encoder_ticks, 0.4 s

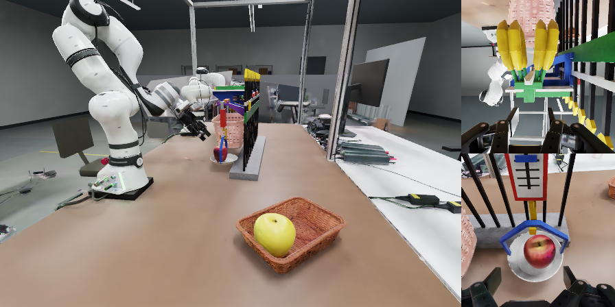R joints 9 -28 56 -167 -58 158 121, 276 -233 173, 71 -4 -70, -5 -100 0, 88. L joints -70 -72 82 -150 -23 125 -75, 390 382 394, -4 -100 0, 100 -4 1, 46. Camera 556 -1301 454, -14 94 -32, 99 14 0
2145,1725,2685,152,1394,3849,3427,88,1254,1230,2979,339,1785,3475,1193,46

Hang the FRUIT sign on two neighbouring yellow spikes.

2145,1725,2685,152,1394,3849,3427,88,1274,1242,2979,347,1804,3439,1190,46
